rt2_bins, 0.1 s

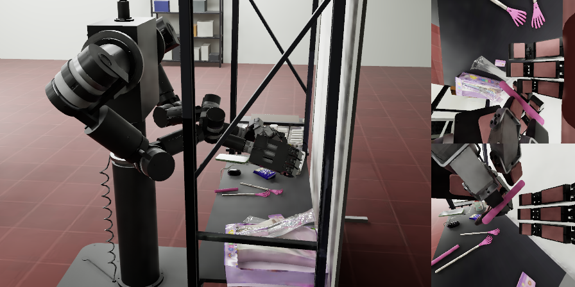R 606 27 241, 73 61 31, 46 -10 -88, 42, tips -25 92 159, -31 133 161, -37 155 138, -35 175 112. L 564 31 208, 72 -66 21, -47 -24 85, 8, tips -20 -101 153, -23 -120 138, -40 -122 102, -38 -141 77. Camera 518 -1775 925, -10 93 -34, 99 10 0

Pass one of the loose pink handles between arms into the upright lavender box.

0 128 128 128 128 128 128 212 128 128 128 128 130 130 127 130 130 127 130 130 128 128 128 128 128 128 241 128 128 128 128 128 128 128 128 128 128 128 128
